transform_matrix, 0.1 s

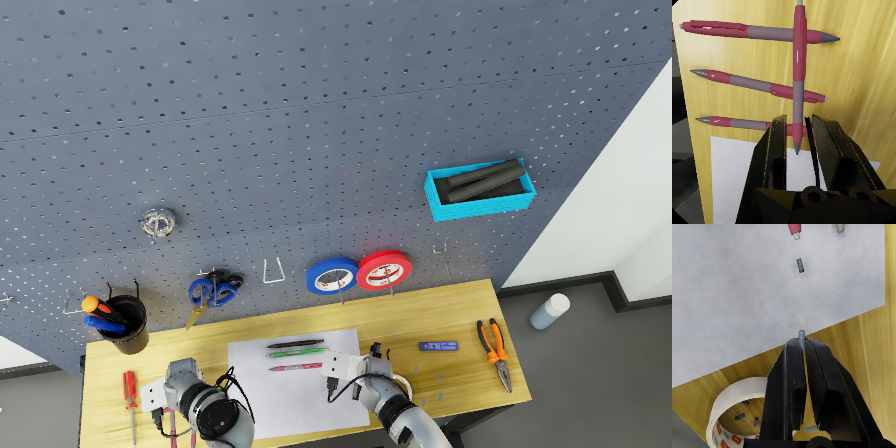R 322 -105 37, 28 13 -95, 94 -22 25, 4. L 277 241 54, -4 11 -99, 97 25 -1, 19. Camera 73 -33 1132, 49 -3 -87, -5 -100 1
right matrix: 0.181 0.941 0.285 0.322 0.966 -0.225 0.131 -0.105 0.187 0.251 -0.950 0.037; gripper: 0.004
left matrix: -0.246 0.968 -0.042 0.277 0.962 0.249 0.111 0.241 0.118 -0.013 -0.993 0.054; gripper: 0.019

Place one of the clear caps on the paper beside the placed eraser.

right matrix: 0.081 0.947 0.310 0.331 0.981 -0.130 0.142 -0.090 0.175 0.293 -0.940 0.037; gripper: 0.001
left matrix: -0.245 0.969 -0.042 0.277 0.962 0.248 0.111 0.241 0.118 -0.013 -0.993 0.054
